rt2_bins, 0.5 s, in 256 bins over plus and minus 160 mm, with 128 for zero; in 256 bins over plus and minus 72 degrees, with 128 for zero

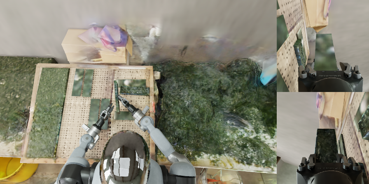R 560 130 246, 62 76 17, 30 -3 -95, 53. L 487 155 228, 82 -50 27, -30 3 95, 72. Camera -104 -26 1269, 57 0 -82, 4 -100 2

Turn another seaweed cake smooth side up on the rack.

0 128 127 128 128 128 128 165 128 128 127 128 128 128 74
